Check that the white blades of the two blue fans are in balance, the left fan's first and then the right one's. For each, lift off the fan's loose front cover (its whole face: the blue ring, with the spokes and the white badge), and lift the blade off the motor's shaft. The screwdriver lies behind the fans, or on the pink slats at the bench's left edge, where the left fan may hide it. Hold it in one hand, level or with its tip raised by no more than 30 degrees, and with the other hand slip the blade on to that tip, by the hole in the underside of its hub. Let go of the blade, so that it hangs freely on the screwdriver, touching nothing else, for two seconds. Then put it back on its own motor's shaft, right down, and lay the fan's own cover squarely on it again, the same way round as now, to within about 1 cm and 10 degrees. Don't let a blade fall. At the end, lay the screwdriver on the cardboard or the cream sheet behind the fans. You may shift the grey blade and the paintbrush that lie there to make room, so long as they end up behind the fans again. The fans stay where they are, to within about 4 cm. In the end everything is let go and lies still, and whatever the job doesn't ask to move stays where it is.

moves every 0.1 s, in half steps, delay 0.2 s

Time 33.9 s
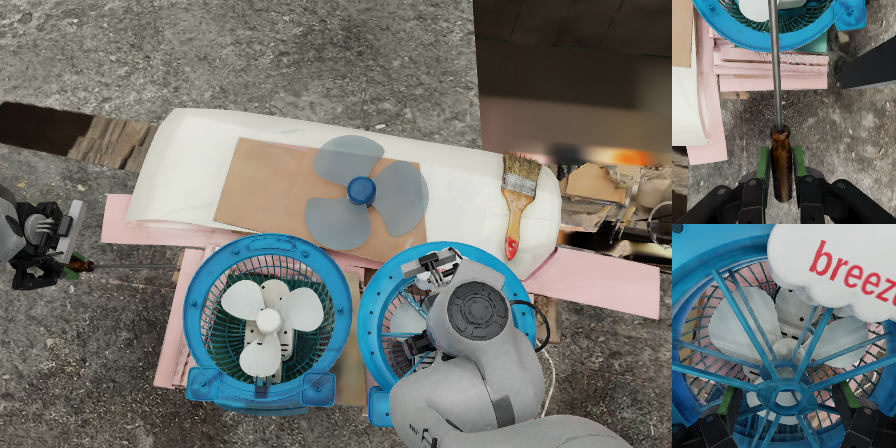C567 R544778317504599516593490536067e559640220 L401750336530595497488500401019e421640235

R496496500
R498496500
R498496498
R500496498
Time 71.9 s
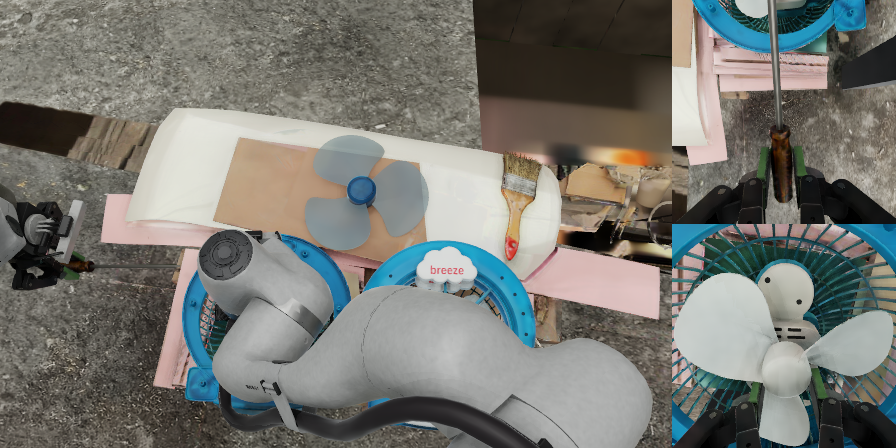C567 R471789324505600502600495505039e542655262 L401750336530595497488500401019e421640235

R500506498
R502506498
R502506498
R502508496
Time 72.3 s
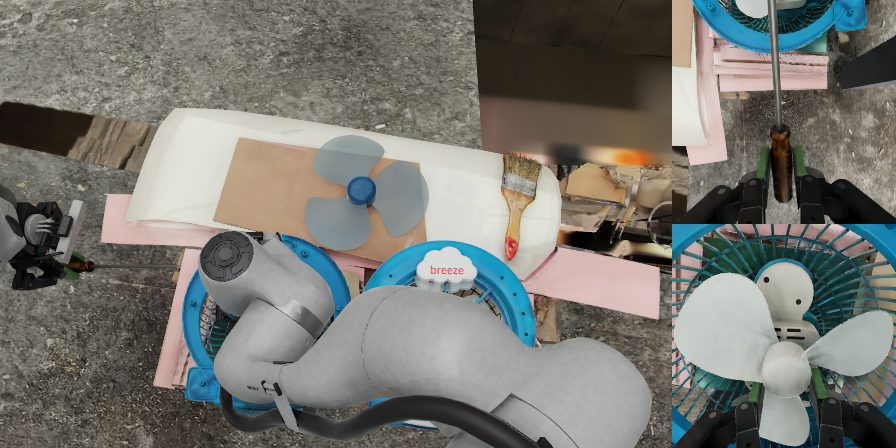C567 R471789324505600502600495505039e542656262 L401750336530595497488500401019e421640235

R502510496
R502510498
R504508498
R502504500
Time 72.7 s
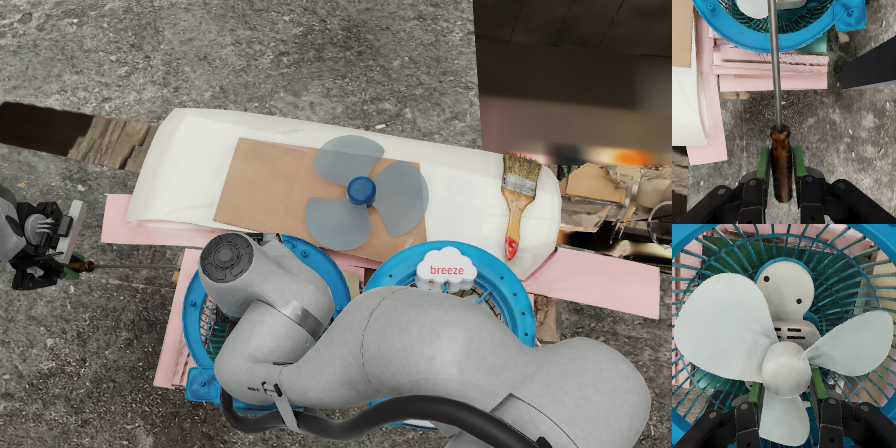C567 R471790324505600502600495505039e542656262 L401750336530595497488500401019e421640235

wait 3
R500504500
R498506502
R498510502
R498512502
R498514502
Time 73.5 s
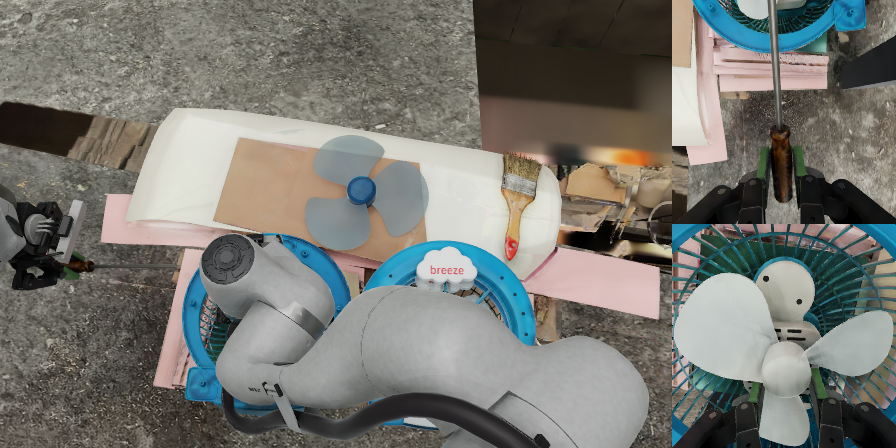C567 R471791324505600502600495505039e542656263 L401750336530595497488500401019e421640235

R498514502
R500514502
R500512502
R500508502
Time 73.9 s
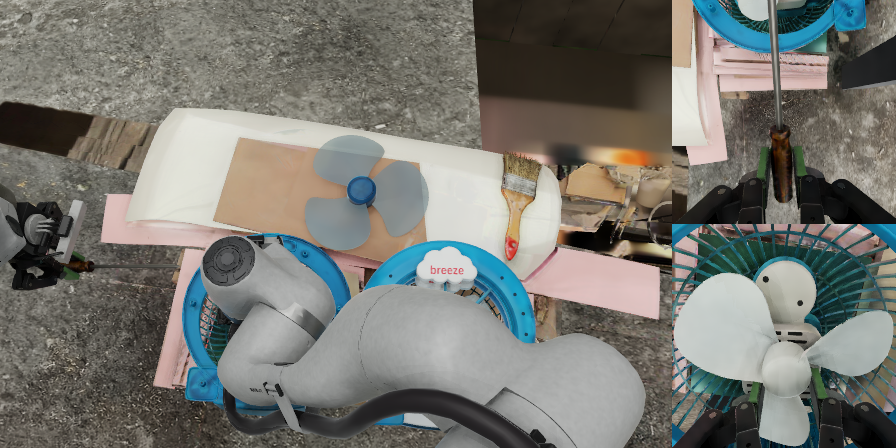C567 R471793324505600502600495505039e541657264 L401750336530595497488500401019e421640235

R500506502
R500504502
R500504502
R500504502
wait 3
R500504500500500500520
R500504500500500500520
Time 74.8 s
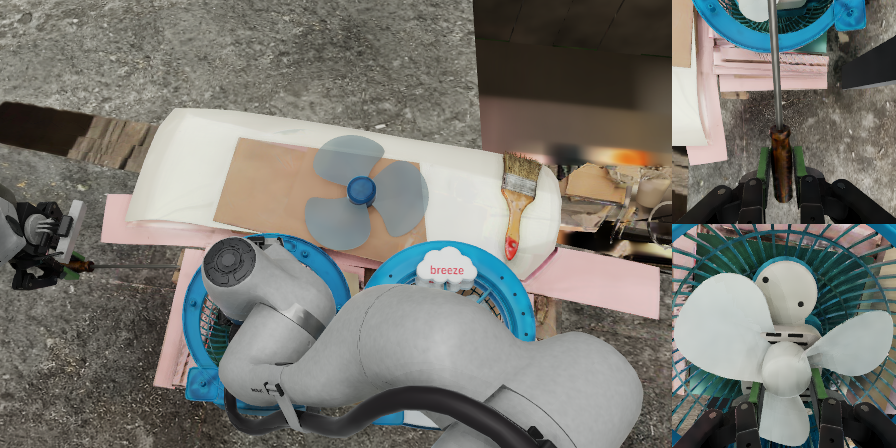C567 R471794324505600502600495505039e541657264 L401750336530595497488500401019e421640235

R500504500500500500520
R498502500498500502514
R496500500500500502505
R496496500
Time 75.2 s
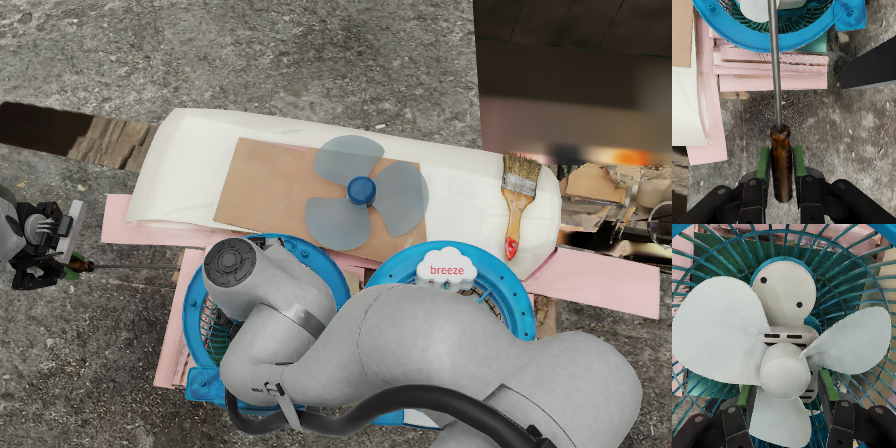C567 R472794324505600502600495505059e541657264 L401750336530595497488500401019e421640235

R498496500
R498496500
hold
hold
